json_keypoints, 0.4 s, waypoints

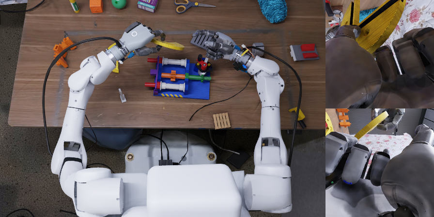R 554 -103 271, -28 88 38, -71 -45 53, 66, tips -65 -131 232, -64 -208 232, -25 -142 130, -7 -151 124, 12 -154 121. L 565 42 248, 31 -58 -75, 75 -33 57, 12, tips -49 154 224, -50 172 224, -20 146 129, -1 148 123, 18 153 118. Camera -14 54 1279, 29 -1 -96, -2 -100 0
{"right": {"points": [587.2, -209.4, 225.5, 584.2, -84.0, 247.7, 523.0, -122.9, 293.5], "thumb": [-65.1, -131.0, 231.8], "index": [-63.6, -208.2, 231.7], "middle": [-25.3, -141.9, 130.5], "ring": [-7.0, -150.5, 123.6], "little": [12.2, -154.5, 120.9]}, "left": {"points": [528.0, 111.1, 338.5, 577.5, 36.6, 256.9, 553.4, 47.2, 238.9], "thumb": [-49.4, 153.9, 223.5], "index": [-49.7, 172.2, 223.6], "middle": [-20.4, 145.6, 129.1], "ring": [-1.0, 148.5, 123.3], "little": [18.1, 153.2, 118.4]}}

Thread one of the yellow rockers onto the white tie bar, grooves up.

{"right": {"points": [563.8, -198.7, 189.2, 573.0, -77.6, 231.6, 518.7, -128.3, 287.0], "thumb": [-65.5, -129.9, 231.7], "index": [-64.5, -210.6, 231.5]}, "left": {"points": [533.4, 124.8, 331.0, 571.3, 44.5, 249.6, 553.5, 47.3, 241.0]}}
